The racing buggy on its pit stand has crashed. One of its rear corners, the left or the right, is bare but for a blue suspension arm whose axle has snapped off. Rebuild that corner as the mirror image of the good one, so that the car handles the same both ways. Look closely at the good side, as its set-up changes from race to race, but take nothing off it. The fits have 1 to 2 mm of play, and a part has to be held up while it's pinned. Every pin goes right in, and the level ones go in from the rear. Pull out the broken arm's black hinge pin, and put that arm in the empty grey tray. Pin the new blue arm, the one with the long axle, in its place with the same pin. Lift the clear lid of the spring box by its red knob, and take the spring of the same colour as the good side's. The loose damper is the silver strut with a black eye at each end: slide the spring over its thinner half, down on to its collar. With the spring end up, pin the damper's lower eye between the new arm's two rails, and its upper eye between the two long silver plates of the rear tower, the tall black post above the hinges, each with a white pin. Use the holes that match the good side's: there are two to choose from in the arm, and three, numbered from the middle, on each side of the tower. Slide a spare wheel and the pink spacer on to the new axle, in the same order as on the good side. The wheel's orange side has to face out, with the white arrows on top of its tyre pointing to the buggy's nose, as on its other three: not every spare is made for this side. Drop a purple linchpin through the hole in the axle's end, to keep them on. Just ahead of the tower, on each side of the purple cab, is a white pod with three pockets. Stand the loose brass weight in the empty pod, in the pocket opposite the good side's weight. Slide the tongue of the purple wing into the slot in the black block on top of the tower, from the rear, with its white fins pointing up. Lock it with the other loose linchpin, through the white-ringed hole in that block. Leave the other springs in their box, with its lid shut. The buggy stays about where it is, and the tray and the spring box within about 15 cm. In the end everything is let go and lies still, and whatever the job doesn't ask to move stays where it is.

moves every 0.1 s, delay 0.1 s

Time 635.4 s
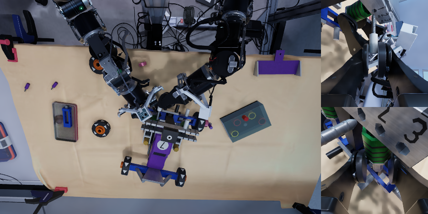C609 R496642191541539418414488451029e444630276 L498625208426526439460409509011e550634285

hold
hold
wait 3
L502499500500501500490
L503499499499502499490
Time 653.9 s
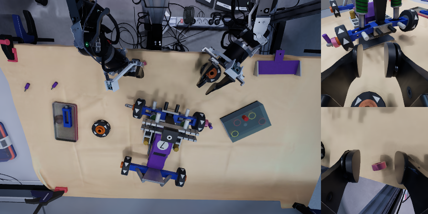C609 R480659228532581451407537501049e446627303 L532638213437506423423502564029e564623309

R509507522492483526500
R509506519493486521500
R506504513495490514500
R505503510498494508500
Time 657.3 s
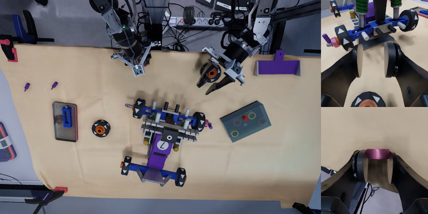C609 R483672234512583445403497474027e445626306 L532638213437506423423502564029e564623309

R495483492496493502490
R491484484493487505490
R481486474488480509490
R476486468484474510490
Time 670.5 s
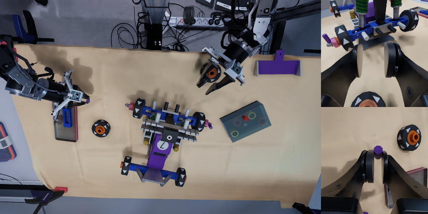C609 R437651204547572448471457414010e398589274 L532638213437506423423502564029e564623309

R564482492511507465491
R557483492510505469491e514519484
R542487493508504477491e511512485
R532492495506502483491
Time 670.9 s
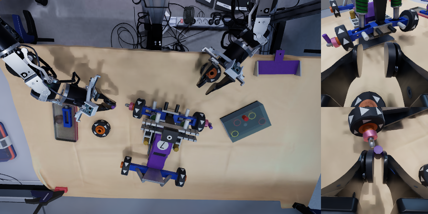C609 R462645202571552452449491414010e403598270 L532638213437506423423502564029e564623309

R518500496503501490491
R511508498502500495491
R504507499
R502502499e499498497
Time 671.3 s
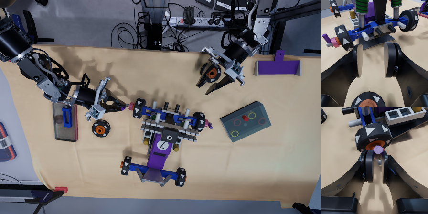C609 R469646201576545454447501415010e406601267 L532638213437506423423502564029e564623309

Re498496498
R499498499
R497497497
R498498498
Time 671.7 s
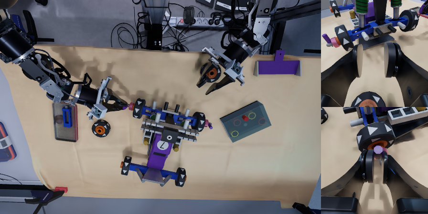C609 R470647201577545455448502414010e407601266 L532638213437506423423502564029e564623309

R499498498
R499499499
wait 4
R499501497499501500491
R499502495498502499491
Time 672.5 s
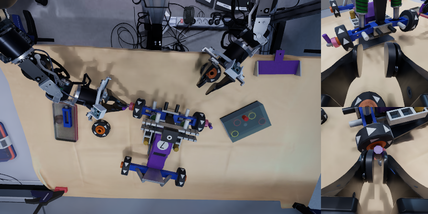C609 R470646201577545454448502415010e406601266 L532638213437506423423502564029e564623309

R499503497
R501502500
hold
hold
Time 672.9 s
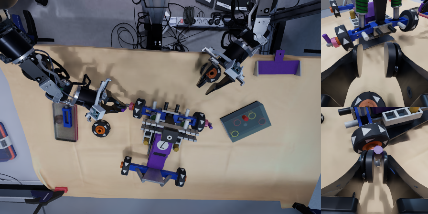C609 R469646199576543452446500416010e407601266 L532638213437506423423502564029e564623309

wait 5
R501501502
R501501504501499501491
R501503503
R501504501
R501503501
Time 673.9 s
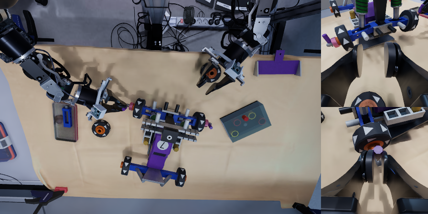C609 R469647200576544452447500415010e407602266 L532638213437506423423502564029e564623309

Re498496496
Re498495496
hold
R498498498
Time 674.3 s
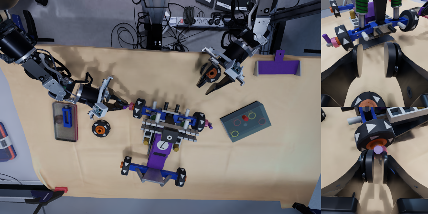C609 R470648201576544453447501415010e407601265 L532638213437506423423502564029e564623309

hold
R499501499
R500504500
R501506500
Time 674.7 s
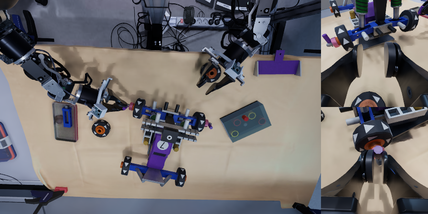C609 R469648200576544452447501415010e407601265 L532638213437506423423502564029e564623309

R502507501
R502506501
R501504502e500498496
R501503502e499497497
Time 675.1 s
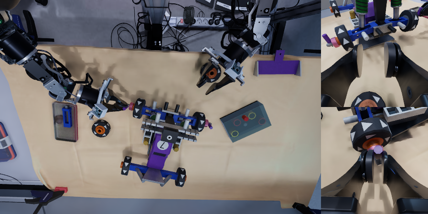C609 R470649200576544452446501416010e407602265 L532638213437506423423502564029e564623309

hold
hold
hold
hold
R500503499
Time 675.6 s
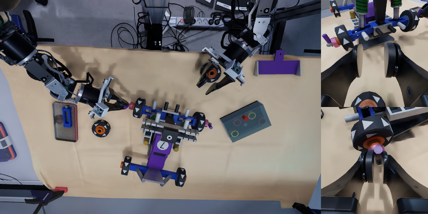C609 R470650200576544453447501415010e407601264 L532638213437506423423502564029e564623309

R500506499499500500491
R501505500499500500514
R501504501500500501511
R501503501500500501507
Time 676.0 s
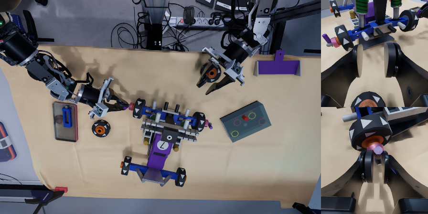C609 R470651200576543452447500415012e408602264 L532638213437506423423502564029e564623309

R501502502
R502502502
R501502502
R501502502
R501501501
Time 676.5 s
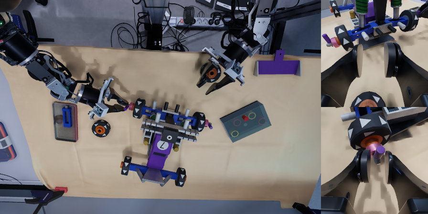C609 R470651199576544451446499416020e407602264 L532638213437506423423502564029e564623310

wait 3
R495497504 L506501502502498499500
R489494507 L513502504504497499500
R484489513499503499500 L531508512509492497500e521481515
R481485518498506499500 L545514518514489495500e527472521
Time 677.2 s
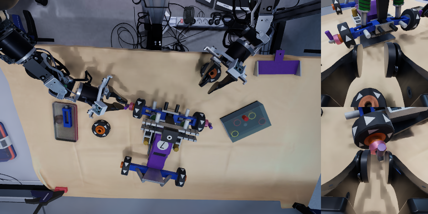C609 R468650202576544452447499415020e406600266 L536639214440509421420499560029e565621311

R490481528496513497500 L555520525518488493509
R499479536495520495500 L560521527520486493509
R509476550495524493510 L563521528520485493513
R510475557495528492510 L562520528520486493509
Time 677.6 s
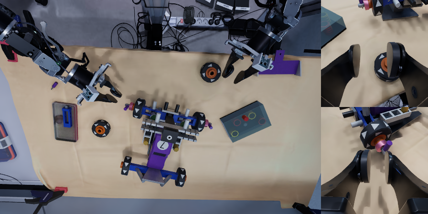C609 R466643209567537435432495427020e401594276 L555645220455529415411494546037e573612318

R510479553496524492506 L562521528520486493511
R510484546498519493500 L564522528521485493507
R508491531499513495500 L563521527521485493500
R507494520500507495500 L562519526520485493500
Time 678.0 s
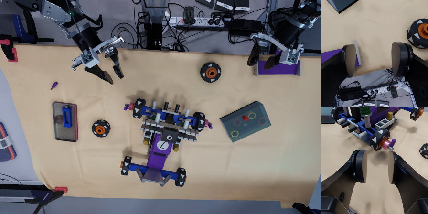C609 R470633227540524411409496458029e401595291 L583654231479557421403493521051e579602322

R502497509500504498500e508507521 L553515522516488494500
R502498503e507505520 L544512518513490495500
L530508512509493497500
L520505507506496498500
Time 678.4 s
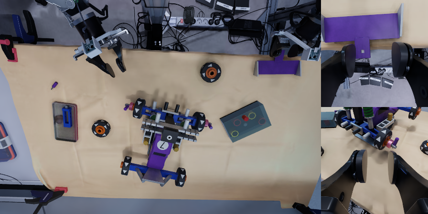C609 R471631230536523410407498462029e404598297 L603661239496573432400498504051e584598321

L509502503503498499500
Re502501507 L504501501
Re502501507
hold
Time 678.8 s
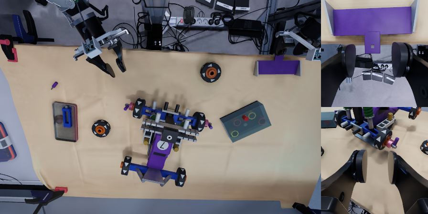C609 R471631230536523410407498462029e405598299 L606662241498576435400499502051e586597320

hold
hold
L501507498500500500491
L501513496500500500491
L501517494500500500494
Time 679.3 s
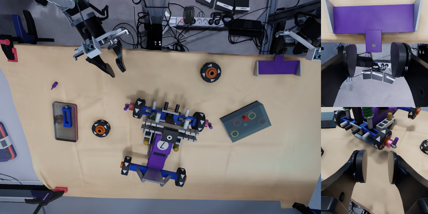C609 R471631230536523409407498463029e405598299 L607663241499577436400499501048e586597320

L501516492
L501514492
L500511493
L499505494499501499460
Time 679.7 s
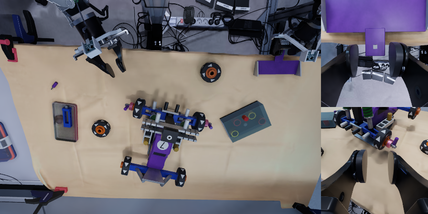C609 R471631230536523409407498463029e405598300 L608669240500577437400500500043e586601316

L499502496500501499460
L499500498500501500471
L499500498500500500472
L500499499499500500472
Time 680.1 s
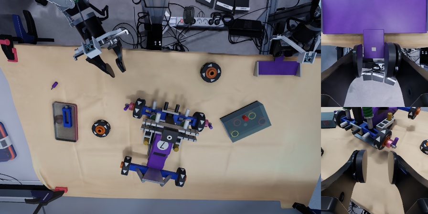C609 R471631230536523409407498463029e405598299 L608671239500577436400500501029e586602315

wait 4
R504499499500496499500 L499492500
R508498499499491498500 L498484500499501500490
R516495497497482500500 L489482496496510498490
R523493495496474502500e493495480 L482484494495518495490
R528491494494469508517e493496472 L471484491493528492490
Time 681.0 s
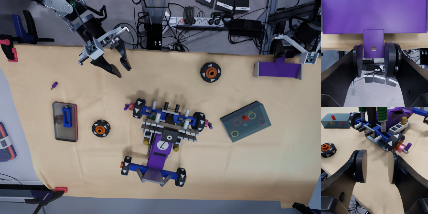C609 R478630231554521418417501445029e404597296 L605666237496575434400502509029e586600316

R528489492492468514517 L466483488491534489490
R527488491490469520527 L461482487490537488490
R527487491489471523519 L459482486489538488490
R526486491487475525515 L459482485489539488490
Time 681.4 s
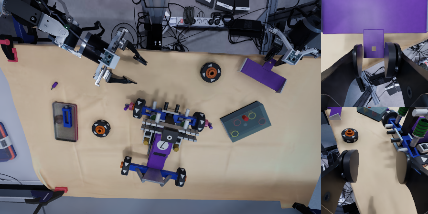C609 R488629231579533448451482415058e402598283 L591658232475567430417522551029e589596316

R527485491485477527507 L459482485490539488490
R527484492485480528500 L458481484490540488490e526481472
R528483492484483527500 L458481484489540488490e526481466
R526484494485486522500 L459480482489541487490
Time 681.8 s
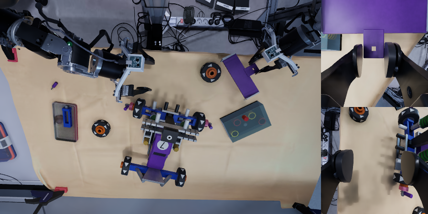C609 R494628229571560464492457410069e409603264 L574652227451565442459542581029e596591308

R524485497487489517500 L459479480488541487490
R517489499492492511500 L459477478487540487490
R512492500495495507500 L460476478487540487490
R505496500497498504500 L461474476486540487490
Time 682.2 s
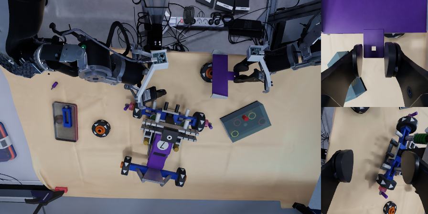C609 R500624227560571464514446417069e421604245 L556647223435568465514556582029e603587292

R503498502e501490489 L460472473484541487490
R501500502e498491493 L454470470482546486490
L448468468481550485490
L444466466480553484490
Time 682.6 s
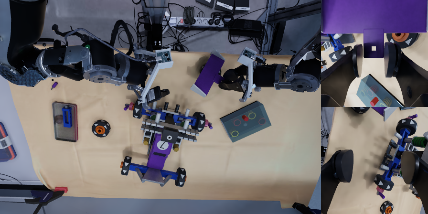C609 R502623227560572464517445418069e422602240 L545642221434574486553559561029e602591279

L442463465479556482490
L446464466480554482490e472495401
L451465467481550483490e471482404
L463470472484540485490
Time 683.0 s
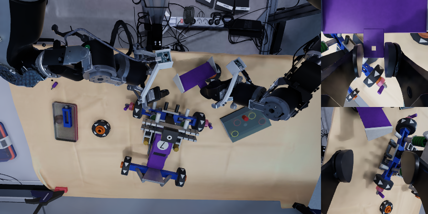C609 R502623227559572464517445418069e422601240 L530637217440580505579557522029e597597260

L474475476486529488490
L483481482491514496490e490478467
L493491493497504500490e499484488
L501497497
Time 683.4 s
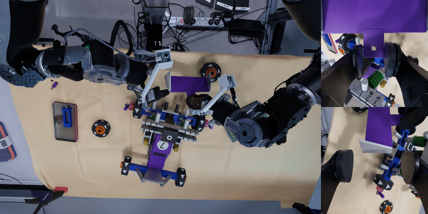C609 R502623227559572464517445418069e422601240 L521631212453587512587548488029e590592242

L501497497
L500498498
hold
hold
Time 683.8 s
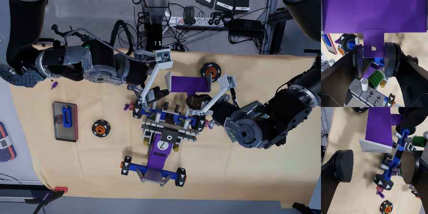C609 R502623227559572464517445418069e422601240 L521630212453588512587548488029e590590242

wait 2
R503505498500500500494
R506510497500501500494
R509515496
R512517497
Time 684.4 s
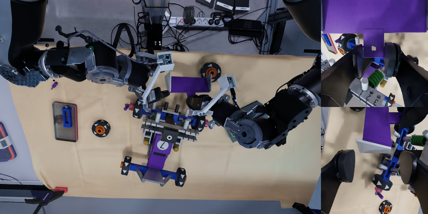C609 R503625225559571462516444419064e423602240 L521630212453588512587548488029e590590242

R511515498
R510512499e512515506
R506507500501499500460e509512505
R503503500501500500460
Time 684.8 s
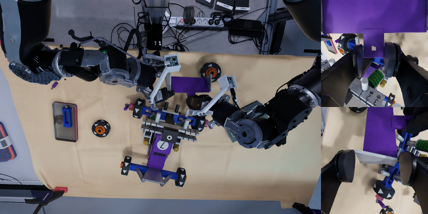C609 R506630224559572463517444419059e426606241 L521630212453588512587548488029e590590242

R501501500501501500460
R501500500501501500460
R501501501501500500460
hold
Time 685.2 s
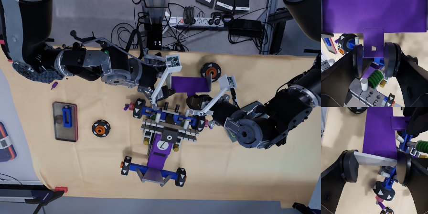C609 R506630224559572463517445418053e427607242 L522630212453588512587548488029e590590242

hold
hold
hold
L500500500500500500516
L500500500500500500516
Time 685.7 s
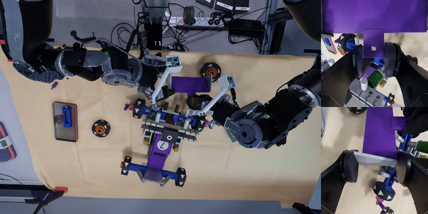C609 R507630224559572463517445418053e427607242 L522630212453588512587548488029e590590242

L500500500500500500514
R500498499
R500498499
hold
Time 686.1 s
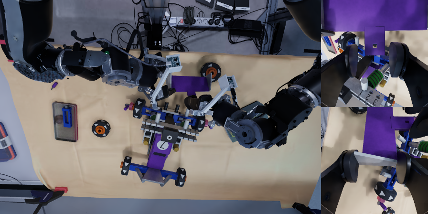C609 R507631224559572464517446418053e427608242 L522630211453588511587548488044e591590242

hold
L503494500
L506488499
L508486498
L508487498e508481501
L505493499e506484500
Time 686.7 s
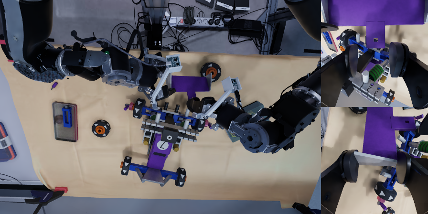C609 R507631224559572464517446418053e427608242 L523626211453587512587548488044e591588242

L505497497
L502499498
hold
hold
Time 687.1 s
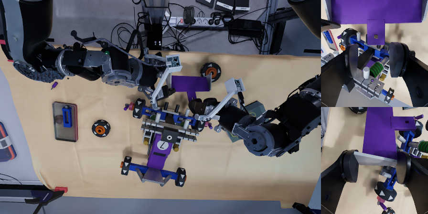C609 R507631224559572464517446418053e427608242 L524625211453588511587548488044e593585242

L502501501502497504500
L504501501505494508500
L512503501511487515500
L516505502515482521500
L522508503519477524500
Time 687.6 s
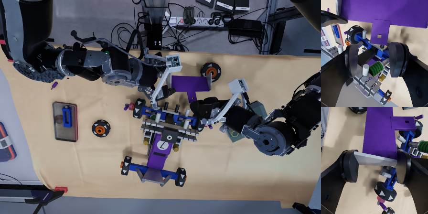C609 R507631224559572464517446418053e427608242 L525623210438577513578563501044e595586247

L523510504522475527500
L524511505523475528500
Re502504503 L524512506523475527500
R497498500503502498490e497503506 L523512506523476527500
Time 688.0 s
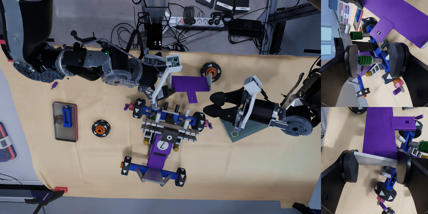C609 R506631224559572464517445418053e427608242 L532622210410542506541582541044e599590259

R495498501507504495490 L523512506523476527500
R491493500513509488490 L522511506523477528500
R486488498518513482490 L521511508523478528500
R482484492519517477490 L520511507523478528500
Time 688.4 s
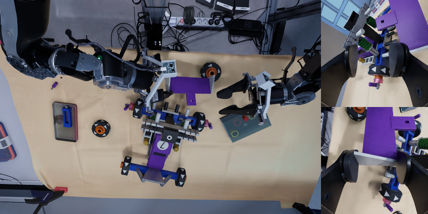C609 R506627224566568468503455411053e423607246 L540623208402505480489571570044e601593268

R479482489519519475490 L520510508522478529500
R481485488517519477490 L519509507522478529500
R485488490515517480490 L518510507522478529500
R491493494512513485490 L514509507518481525500
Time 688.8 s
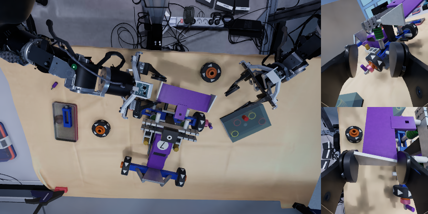C609 R501619221579550464470481407053e413605257 L551624207418478447443534574044e601596275

R495496496509510489490 L510508508515485521500
R497499494506506494490 L506505506511490515500
R498500491503503497490 L503503505507494509500
R499500493 L501502503503497504500
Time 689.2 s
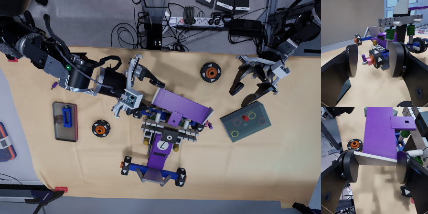C609 R500616219581543460457496410053e412606261 L556626208437471428424504565044e600597280

R500500497 L500502502
hold
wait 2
R500500500
R499501499
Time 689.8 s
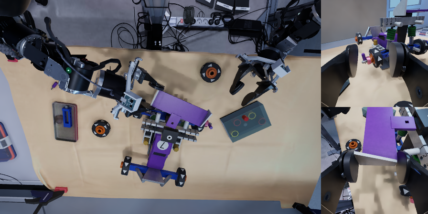C609 R500617218580543459456496410053e412606261 L556626209439471427423502564044e600597281

R500501497
R500501496
R500501495
R500502495
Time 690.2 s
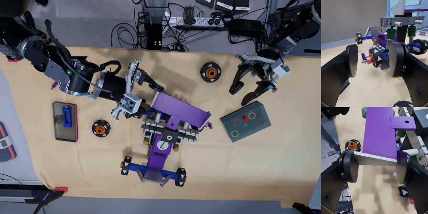C609 R499617217581543459456497410053e412606261 L556626209439471426423501564044e600597281

R500502495
R501502496
R501502497
hold
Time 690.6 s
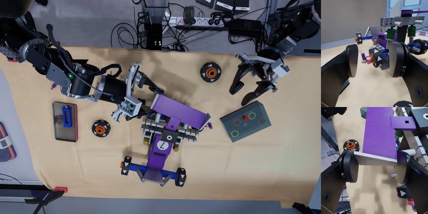C609 R500618215581543459456497410053e413606260 L556626209439471426423501564044e600597281

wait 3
R501500499
R501499496500499500490
R497499493500496500490
R494499491500493500490
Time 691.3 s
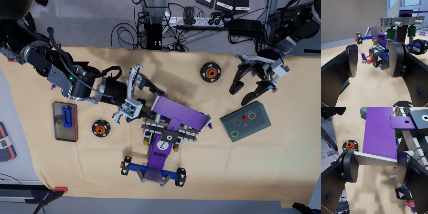C609 R500618214581543460458496410053e413606259 L556626209439471426423501564044e600597281

R492499490500491500490
R491499488500491500490
R491499488500493500490
R493499489500495500490
